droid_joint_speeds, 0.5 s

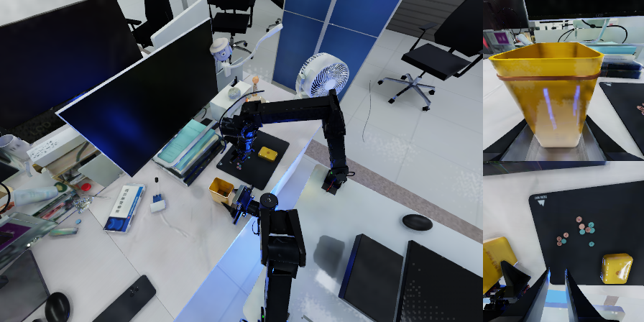R joints 25 116 103 -70 -3 29, 373 -121 90, 5 7 -100, -5 -100 -8, 23. L joints -59 127 44 71 -65 -12, 343 42 38, 98 13 -15, 13 -99 0, 58. Camera 153 222 735, 29 -44 -85, -83 -55 0

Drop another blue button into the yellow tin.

[-0.16, 0.04, -0.13, 0.04, 0.03, -0.16, 0.73, 0.00, 0.00, 0.00, 0.01, 0.00, 0.00, 0.80]
